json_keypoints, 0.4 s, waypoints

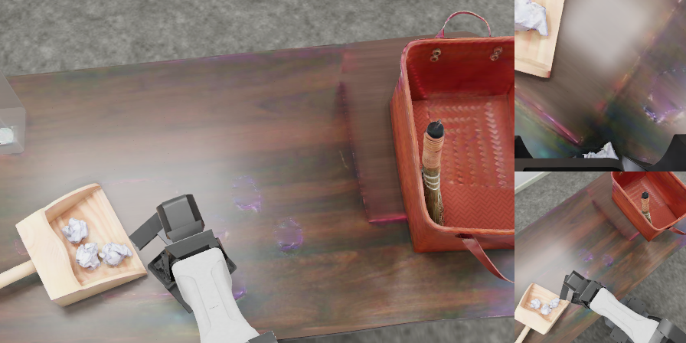R 183 -8 16, 21 8 -97, 35 -94 0, 53. Camera -55 8 1050, 36 -16 -92, -41 -91 0
{"arm": {"points": [156.9, -17.6, 133.3, 169.8, 26.6, 16.6, 195.4, -42.0, 16.4]}}

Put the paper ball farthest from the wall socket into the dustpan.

{"arm": {"points": [157.2, -17.0, 131.3, 173.5, 21.3, 14.5, 194.8, -37.2, 14.9]}}
